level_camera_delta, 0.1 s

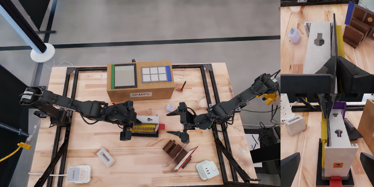R 135 836 220, -91 42 4, 5 0 100, 79. L -11 846 224, 79 61 -3, -4 0 -100, 3. Camera 1034, 0 91 41, 100 1 0

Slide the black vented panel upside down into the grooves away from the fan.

R500500500500500500501 L500500500500500500497
